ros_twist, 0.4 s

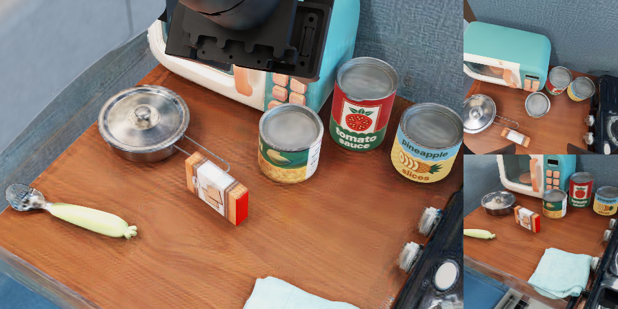R 348 21 210, 67 5 -74, 19 -98 11, 64. Camera 0 -162 584, 54 33 -78, 52 -85 0

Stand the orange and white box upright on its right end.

twist: {linear: {x: -0.001, y: 0.058, z: -0.125}, angular: {x: -0.63, y: 0.83, z: 1.03}}
gripper: {position: 0.059}
